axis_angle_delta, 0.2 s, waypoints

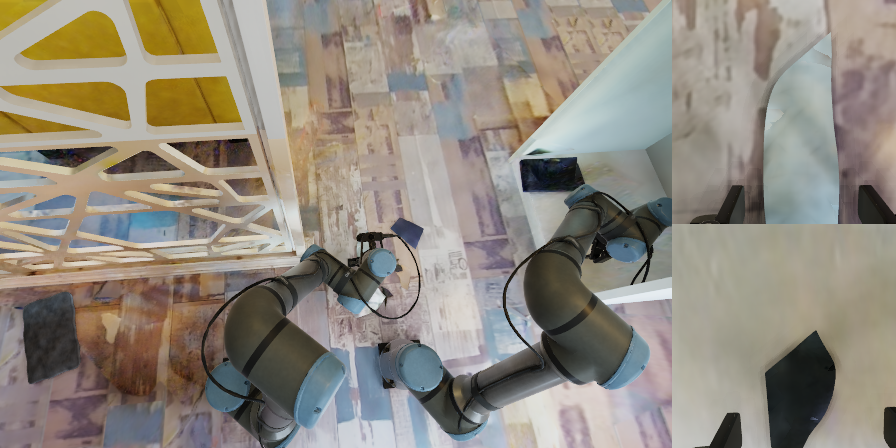R 319 -887 120, 0 0 -100, -100 1 0, 88. L 348 -171 17, 27 0 -96, -1 -100 0, 76. Camera 60 3 1210, 34 -7 -94, -9 -100 4

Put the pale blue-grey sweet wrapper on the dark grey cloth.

right position: 0.0 0.0 0.0; rotation: 0.33 -0.40 -0.85 0.1
left position: 0.0 0.1 0.0; rotation: 0.03 0.99 0.10 0.1; gripper: 3.6
